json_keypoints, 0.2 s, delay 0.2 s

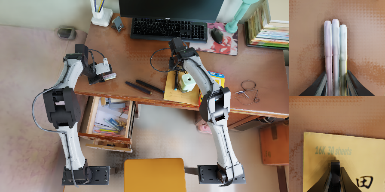R 551 -144 20, 34 -9 -94, -14 -99 4, 13. L 487 269 15, 12 -36 -93, -95 -31 0, 29. Camera 42 46 921, 35 -1 -94, -1 -100 0
{"right": {"points": [510.5, -133.9, 132.1, 553.2, -127.7, 18.9, 548.6, -160.8, 20.3]}, "left": {"points": [472.7, 311.6, 125.8, 463.6, 261.0, 14.6, 510.0, 276.0, 14.7]}}

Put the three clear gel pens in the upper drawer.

{"right": {"points": [506.4, -131.8, 146.8, 548.4, -132.1, 34.0, 545.6, -151.9, 34.7]}, "left": {"points": [470.0, 315.7, 139.9, 475.1, 270.7, 28.4, 494.2, 276.8, 28.6]}}
